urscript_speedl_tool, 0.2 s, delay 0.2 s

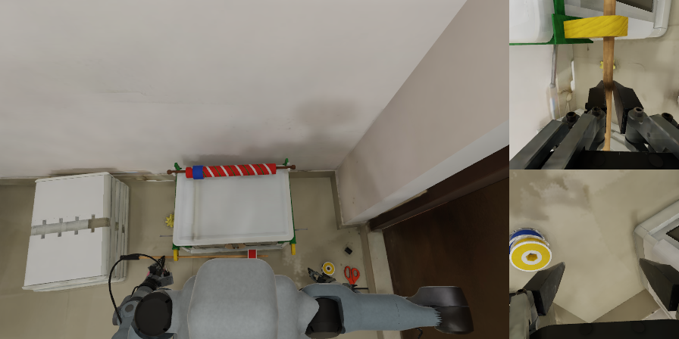R 309 1420 57, -24 86 46, -89 -39 25, 81. L -372 1294 105, 7 71 70, 1 70 -71, 10. Camera 1568, 1 93 37, 100 -2 0

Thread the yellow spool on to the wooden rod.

speedl(in_tool([0.004, -0.076, 0.026, 0.26, -0.10, -0.17]), a=5) # right
rq_move(48) # right
speedl(in_tool([0.000, 0.000, 0.000, 0.00, 0.00, 0.00]), a=5) # left
rq_move(255) # left
